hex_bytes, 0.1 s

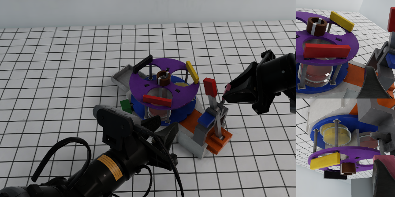R 159 404 347, -64 73 25, -36 0 -93, 19. L 23 417 278, 65 19 74, 75 -31 -58, 34. Camera 581, -2 77 63, 100 2 0

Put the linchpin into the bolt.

8007F98018057FB7FAE0B800800800800800800A55
